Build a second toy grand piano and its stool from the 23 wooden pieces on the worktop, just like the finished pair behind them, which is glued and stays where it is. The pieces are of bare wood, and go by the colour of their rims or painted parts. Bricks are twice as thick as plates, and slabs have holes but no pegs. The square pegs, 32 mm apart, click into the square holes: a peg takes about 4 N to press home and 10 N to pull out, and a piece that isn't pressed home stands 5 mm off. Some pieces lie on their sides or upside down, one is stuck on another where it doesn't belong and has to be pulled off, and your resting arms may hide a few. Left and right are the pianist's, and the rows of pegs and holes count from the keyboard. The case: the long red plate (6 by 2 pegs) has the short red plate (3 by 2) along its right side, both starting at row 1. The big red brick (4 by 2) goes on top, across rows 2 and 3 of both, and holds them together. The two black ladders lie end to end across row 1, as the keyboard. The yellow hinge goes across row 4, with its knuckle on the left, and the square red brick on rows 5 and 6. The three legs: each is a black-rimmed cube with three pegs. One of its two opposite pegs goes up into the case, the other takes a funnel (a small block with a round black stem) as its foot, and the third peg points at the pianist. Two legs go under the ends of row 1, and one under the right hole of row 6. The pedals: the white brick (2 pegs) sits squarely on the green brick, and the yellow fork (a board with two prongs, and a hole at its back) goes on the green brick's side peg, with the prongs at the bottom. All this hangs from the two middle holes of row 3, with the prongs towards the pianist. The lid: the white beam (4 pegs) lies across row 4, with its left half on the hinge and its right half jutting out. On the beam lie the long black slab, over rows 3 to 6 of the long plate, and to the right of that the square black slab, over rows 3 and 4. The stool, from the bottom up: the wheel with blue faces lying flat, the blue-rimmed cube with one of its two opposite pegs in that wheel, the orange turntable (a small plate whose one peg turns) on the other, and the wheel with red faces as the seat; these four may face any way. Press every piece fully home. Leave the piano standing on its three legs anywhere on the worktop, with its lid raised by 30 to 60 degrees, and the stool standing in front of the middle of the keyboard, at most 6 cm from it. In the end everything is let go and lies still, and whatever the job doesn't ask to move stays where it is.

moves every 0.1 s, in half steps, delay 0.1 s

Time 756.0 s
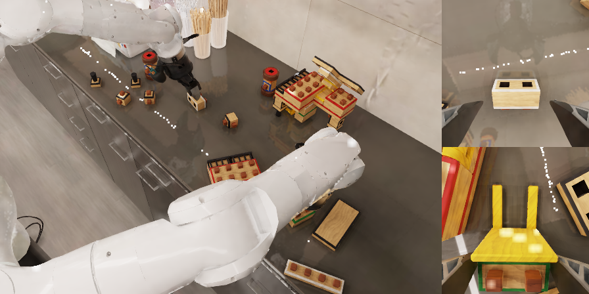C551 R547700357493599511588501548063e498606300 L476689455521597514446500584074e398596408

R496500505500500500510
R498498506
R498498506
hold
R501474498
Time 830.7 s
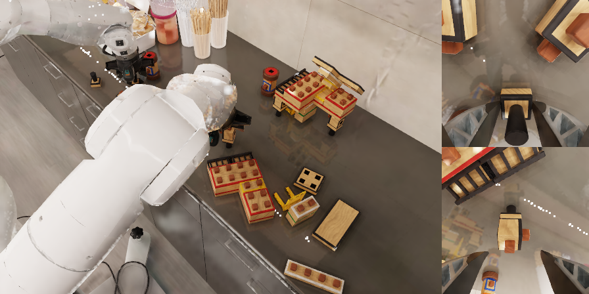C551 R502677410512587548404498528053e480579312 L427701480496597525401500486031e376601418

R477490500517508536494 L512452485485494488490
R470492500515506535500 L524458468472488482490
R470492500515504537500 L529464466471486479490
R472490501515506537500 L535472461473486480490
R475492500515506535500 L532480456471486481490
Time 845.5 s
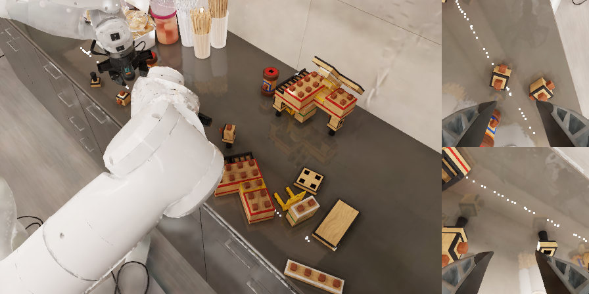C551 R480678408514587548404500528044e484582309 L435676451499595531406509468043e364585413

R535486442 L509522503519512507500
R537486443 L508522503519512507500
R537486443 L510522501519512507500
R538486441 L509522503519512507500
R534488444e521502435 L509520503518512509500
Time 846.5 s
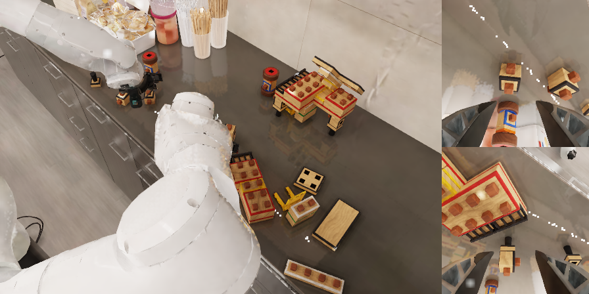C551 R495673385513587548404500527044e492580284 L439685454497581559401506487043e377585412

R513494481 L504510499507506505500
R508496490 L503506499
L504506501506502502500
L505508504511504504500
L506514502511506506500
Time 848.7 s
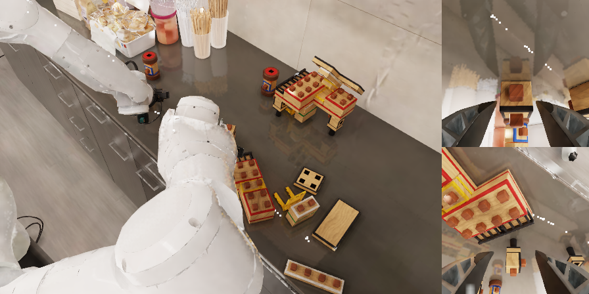C551 R497672382513587548404500527044e493579280 L441699461496571571400500495043e390594412

L499510508
L501506504500500500460
L500502500501500498460
L500500500501500498470
L498502499498500499470
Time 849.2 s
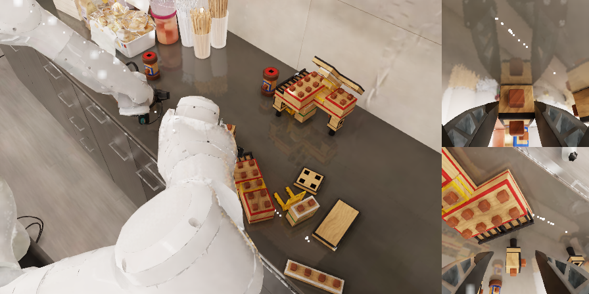C551 R497672382513587548404500527044e493579280 L441700463497570571400500495031e390596412

L500502500498500499470
hold
hold
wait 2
L501482498
L501462498497498497490
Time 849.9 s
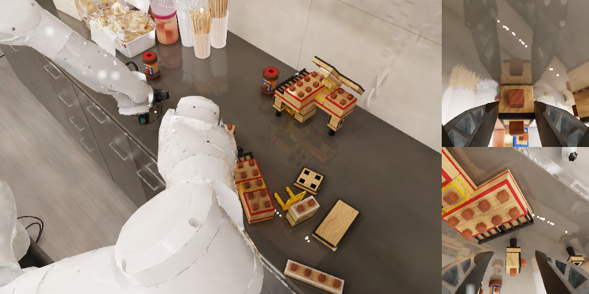C551 R497672382513587548404500527044e493579280 L441700463497571570400500495031e389595412

L503460497491492484490
L507472492484488473490
L508478488481488470490
L511476487481488470490
L512478483479488469490
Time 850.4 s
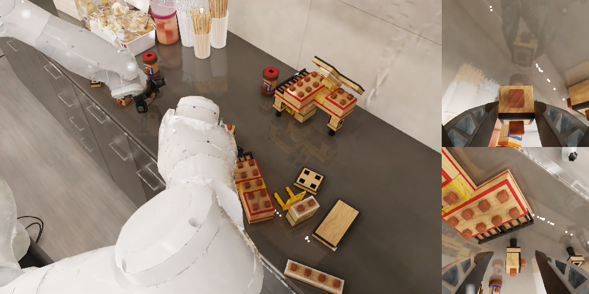C551 R497672382513587548404500527044e493579280 L442693461505579561403517485031e377592415

L515480482478486471490
L512482483478486473490
L515482482480486472490
L514482484478484473490
L515482482477486475490
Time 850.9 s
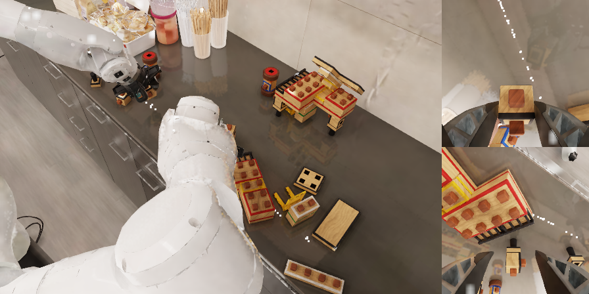C551 R497672382513587548404500527044e493579280 L445690456519587545413536467031e363595417

L512484483477484475490
L512486479474484476490e456530504
L514486479474486476490e461530503
L513484481476484477490
L512484483476484479490
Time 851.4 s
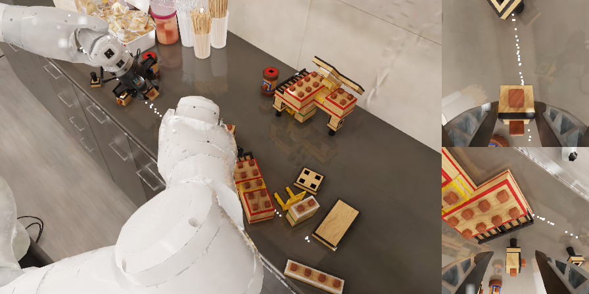C551 R497672382513587548404500527044e493579280 L448687450532590530426543448031e353601418

L512486483473484480490
L512486485473484480490
L512486483473484480490
L512486483472484482490
L512484483472486484490
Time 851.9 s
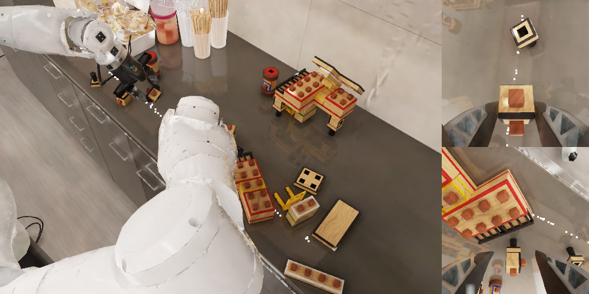C551 R497672382513587548404500527044e493579280 L451683444547588511445538426031e346606417

L512484483470486483490
L512486485470484483490
L512488485469484485490
L512488483469486485490
L512488485471488486490e490522499
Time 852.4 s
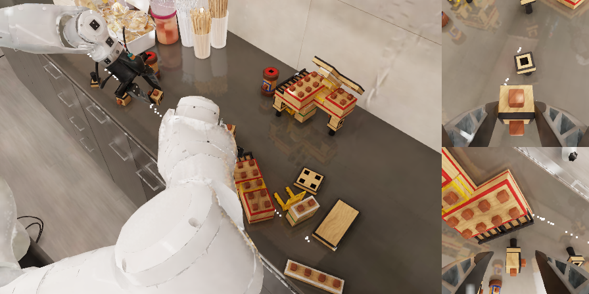C551 R497672382513587548404500527044e493579280 L454680439559580493461521410031e342610417

L509490486474488489490e492522499
L508492490482492491490
L506500496489496496490
L503508497491496497490
L504510495491498497490
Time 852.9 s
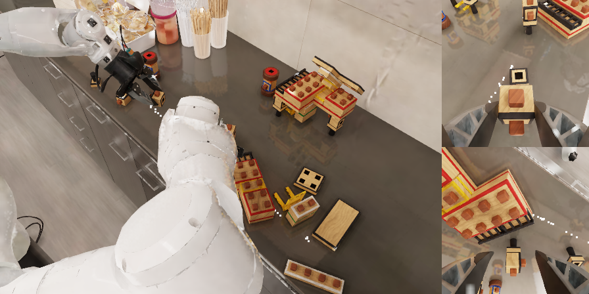C551 R497672382513587548404500527044e493579280 L456680436566573484470506405031e341613416

L504512495491498497490
L505510498492498497490
L503506499
hold
hold
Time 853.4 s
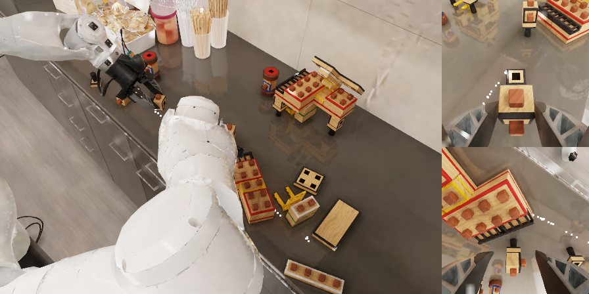C551 R497672382513587548404500527044e493579280 L456682435568571481472501404031e342614417

hold
L524500493
L543502487
L532500488
L525500494
L527502495
L529500489
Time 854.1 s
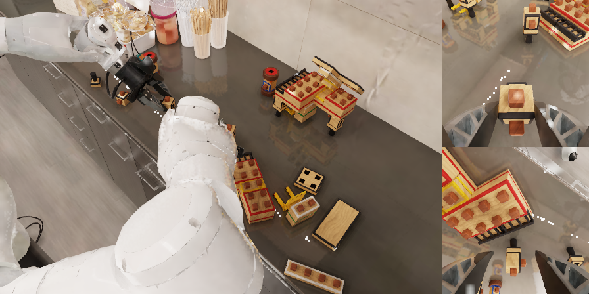C551 R497672382513587548404500527044e493579280 L463683433568571481472501404031e347614418

L524500493
L521500495
L511500498
L507502498
L509506499
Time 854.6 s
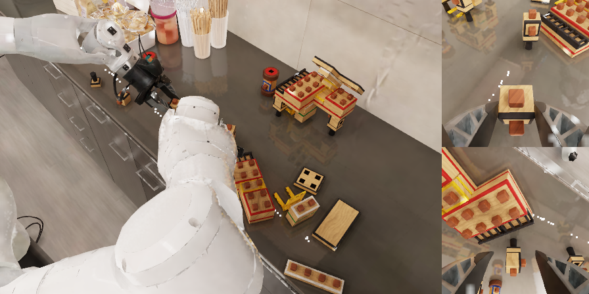C551 R497672382513587548404500527044e493579280 L469683431568571481471501404031e352614419

L512508496
L512508496
L509504499
L504500499
hold
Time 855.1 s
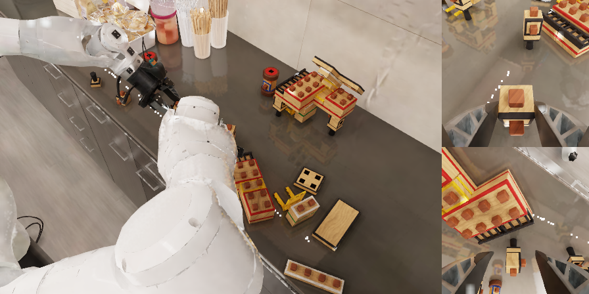C551 R497672382513587548404500527044e493579280 L471685431568571481472501404031e354615420

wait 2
L503498499498498499490
hold
L501504498
L500504500
L500506500
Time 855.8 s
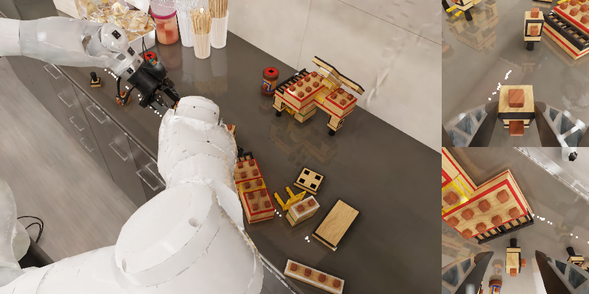C551 R497672382513587548404500527044e493579280 L471685431568571481472500404031e354615420

L500508500
L500510500
L499510502
L497514501
L496518501501500503490
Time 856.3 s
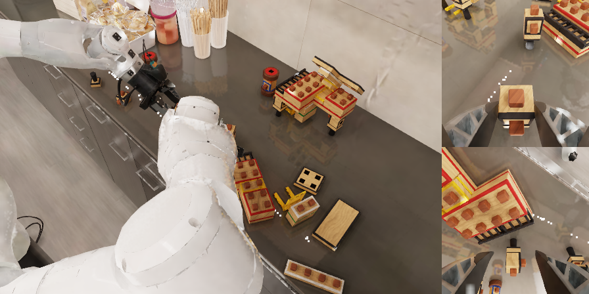C551 R497672382513587548404500527044e493579280 L471687431568570480472500404031e354616420

L496516501
L496516501
L493520502499498504490
L491520501
L494516500
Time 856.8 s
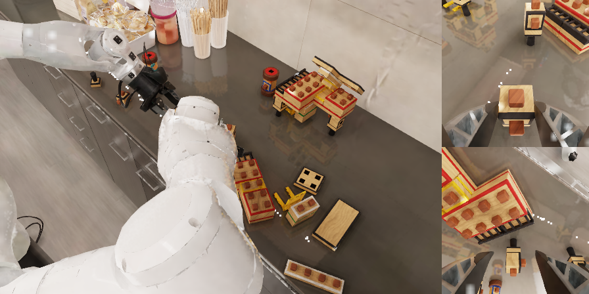C551 R497672382513587548404500527044e493579280 L471689431568571481472501404031e355616420

L494514500
L496510501
L498504499
L500502500500500500490
L500498500
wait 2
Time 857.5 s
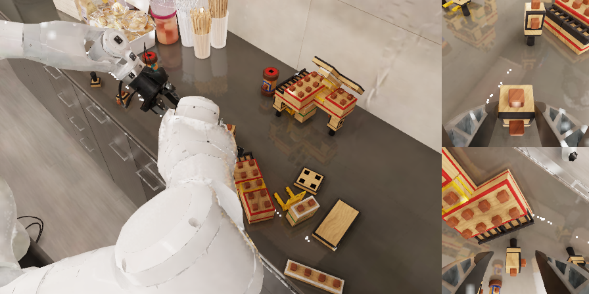C551 R497672382513587548404500527044e493579280 L471689431568571481472501404031e355616420

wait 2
L497496501
L497492501497500497490
L498494499
hold
L502502501
L502504501
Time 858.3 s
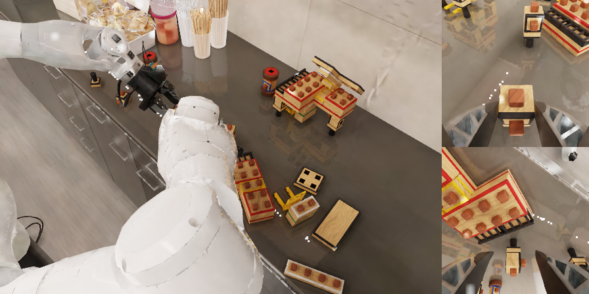C551 R497672382513587548404500527044e493579280 L471688431569570480472500404031e354616420

L502506501
L500506500
hold
hold
hold
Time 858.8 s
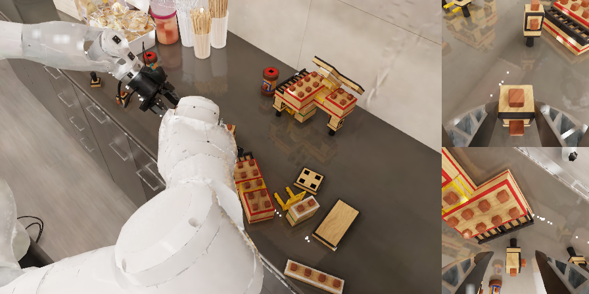C551 R497672382513587548404500527044e493579280 L471689431569570480472500404031e354616420

hold
L500502500500500500514
L500500500500500500514
L500500500499500502511
hold
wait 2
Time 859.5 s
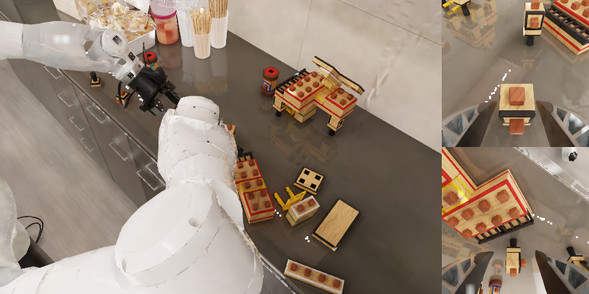C551 R497672382513587548404500527044e493579280 L471689431568570480472499404043e354616420

hold
L488478504
L474458508
L468448512
L469448510
L483468505
L497490501
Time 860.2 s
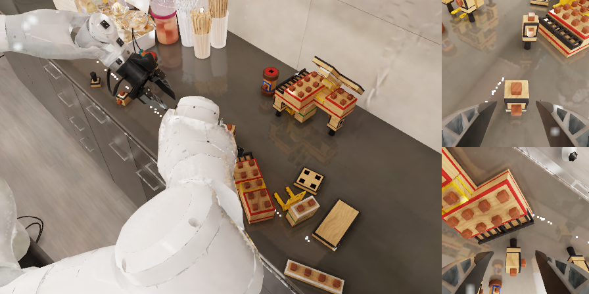C551 R497672382513587548404500527044e493579280 L464679433568570479472499404043e348613418

hold
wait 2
L478504515500498506500
L456506529500494513500
L445508542500492517500
L442510543500492519500
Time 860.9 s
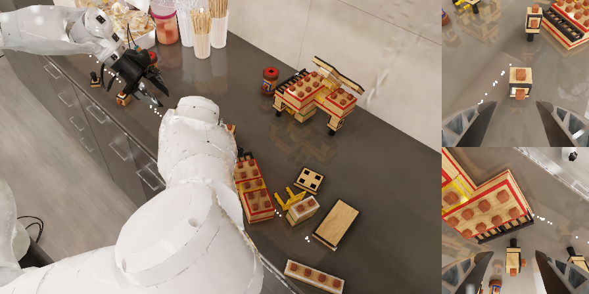C551 R497672382513587548404500527044e493579280 L458679436564574481474497403043e345613418

L445508542500492517500
L444508540500492517500
L441508541500492519500
L440508545500492519500
L462506531500494511500
